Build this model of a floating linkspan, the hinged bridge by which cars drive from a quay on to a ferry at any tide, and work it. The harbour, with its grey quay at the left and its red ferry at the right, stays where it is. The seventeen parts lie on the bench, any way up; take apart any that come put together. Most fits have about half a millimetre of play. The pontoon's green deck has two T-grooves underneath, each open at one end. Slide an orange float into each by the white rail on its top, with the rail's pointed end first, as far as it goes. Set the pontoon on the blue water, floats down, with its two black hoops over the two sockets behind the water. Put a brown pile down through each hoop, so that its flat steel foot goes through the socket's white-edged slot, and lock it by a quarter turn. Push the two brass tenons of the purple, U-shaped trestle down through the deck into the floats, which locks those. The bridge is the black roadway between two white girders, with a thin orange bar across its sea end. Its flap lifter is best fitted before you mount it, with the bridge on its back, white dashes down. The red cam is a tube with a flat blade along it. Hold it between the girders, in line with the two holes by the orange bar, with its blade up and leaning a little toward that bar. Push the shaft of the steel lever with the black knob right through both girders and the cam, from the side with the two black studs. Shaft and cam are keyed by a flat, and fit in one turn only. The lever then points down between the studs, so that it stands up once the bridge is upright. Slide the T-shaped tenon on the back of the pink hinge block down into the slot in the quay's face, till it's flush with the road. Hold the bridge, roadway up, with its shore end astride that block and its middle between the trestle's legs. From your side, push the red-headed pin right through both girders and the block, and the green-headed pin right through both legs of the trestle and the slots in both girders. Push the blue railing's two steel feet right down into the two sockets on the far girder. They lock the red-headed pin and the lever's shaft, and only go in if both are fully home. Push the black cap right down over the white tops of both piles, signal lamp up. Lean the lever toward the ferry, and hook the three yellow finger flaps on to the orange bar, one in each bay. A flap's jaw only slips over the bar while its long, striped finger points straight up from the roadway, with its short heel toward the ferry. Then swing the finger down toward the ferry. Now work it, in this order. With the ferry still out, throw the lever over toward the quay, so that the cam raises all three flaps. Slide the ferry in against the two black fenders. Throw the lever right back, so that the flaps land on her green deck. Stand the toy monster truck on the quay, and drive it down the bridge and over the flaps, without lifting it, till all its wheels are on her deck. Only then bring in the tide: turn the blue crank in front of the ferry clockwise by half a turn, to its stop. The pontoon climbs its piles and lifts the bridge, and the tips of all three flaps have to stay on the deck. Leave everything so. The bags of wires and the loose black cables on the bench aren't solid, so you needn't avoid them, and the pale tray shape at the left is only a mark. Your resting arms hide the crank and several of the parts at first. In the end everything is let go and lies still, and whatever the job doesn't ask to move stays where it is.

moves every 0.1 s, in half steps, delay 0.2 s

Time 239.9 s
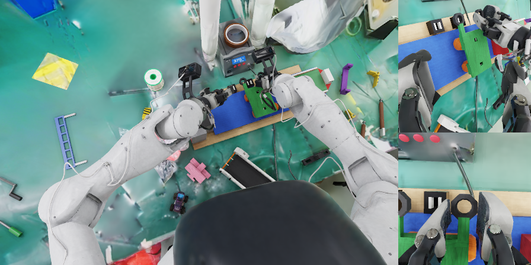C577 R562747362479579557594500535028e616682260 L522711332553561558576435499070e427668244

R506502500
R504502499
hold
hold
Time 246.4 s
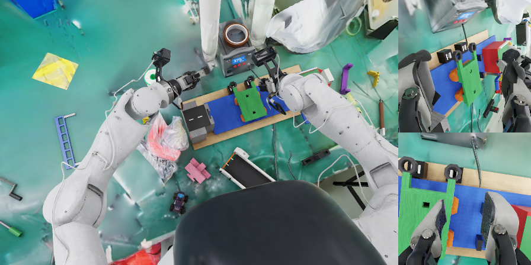C577 R561728351476582552586493550040e627673258 L504717351567547558558418499070e429670244

R549484503501468482500
R551484502503468482500
R558486501503468482500
R565488499501468482500
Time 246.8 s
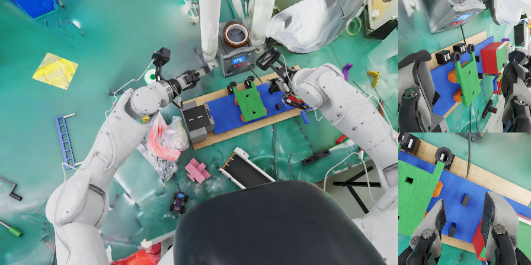C577 R569724350474585546569483571040e631667257 L505717351567546558557418499070e430671243

R569486496501468482500e523476484
R569488492503468482500
R563492490503468482500
R557498489501468482496
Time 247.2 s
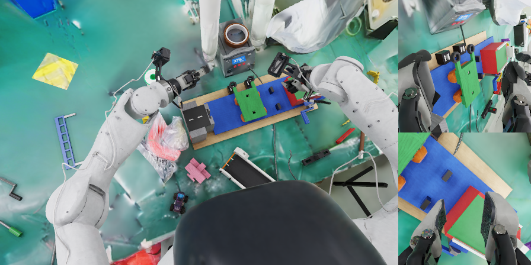C577 R580722348474588540545475585040e636661254 L505717351567546558557418499070e430671243

R553498490501468482500
R551498487503468482500
R551498487503468482500
R562504480501466482500
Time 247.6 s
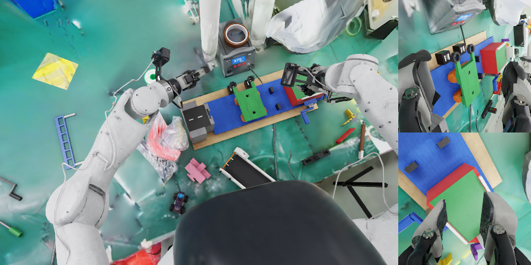C577 R590722345476591535519469593037e639657251 L505717351567546558557418499070e430671243

R569508473500466484500
R549506480499484489500
R548508478499484489500
R554510471502472486500
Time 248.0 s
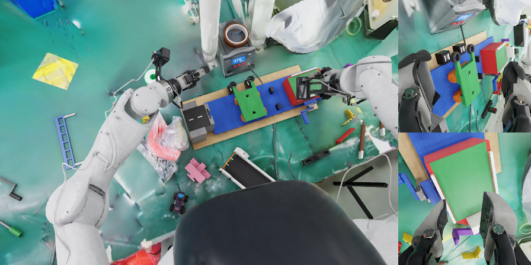C577 R601723340480593530495468595037e642651247 L505717351567546558557418499070e430671243

R550506476501480488500
R541504478499480487500
R540508476500470485500
R552510471501466482500
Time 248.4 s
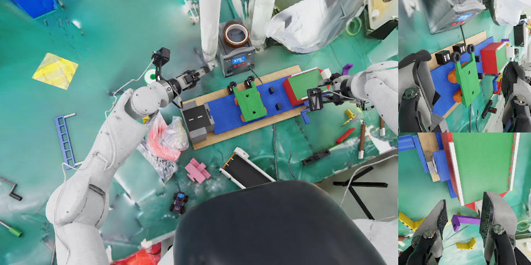C577 R609725335482594528476468592037e645646244 L505717351567546558557418499070e430671243

R554510471501466482500
R555514465500468484500
R557518460500468484500
R539514469499480489500
